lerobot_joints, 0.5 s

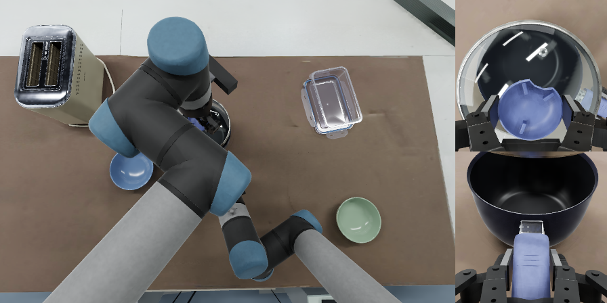R joints -147 -53 118 -206 -101 7, 519 25 80, 74 25 -62, 34 -94 2, 31. L joints -219 -57 68 -100 -90 7, 638 69 206, -2 1 -100, -72 -69 1, 57. Camera 455 7 757, 18 -2 -98, 0 -100 2
{"right_j1.pos": -147.4, "right_j2.pos": -53.3, "right_j3.pos": 117.9, "right_j4.pos": -205.5, "right_j5.pos": -100.9, "right_j6.pos": 7.4, "right_grip.pos": 37, "left_j1.pos": -218.8, "left_j2.pos": -57.2, "left_j3.pos": 67.7, "left_j4.pos": -99.7, "left_j5.pos": -90.0, "left_j6.pos": 7.1, "left_grip.pos": 67}

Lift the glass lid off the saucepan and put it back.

{"right_j1.pos": -147.4, "right_j2.pos": -53.3, "right_j3.pos": 117.9, "right_j4.pos": -205.5, "right_j5.pos": -100.9, "right_j6.pos": 7.4, "right_grip.pos": 0, "left_j1.pos": -218.8, "left_j2.pos": -57.7, "left_j3.pos": 67.0, "left_j4.pos": -98.9, "left_j5.pos": -89.9, "left_j6.pos": 7.1, "left_grip.pos": 19}
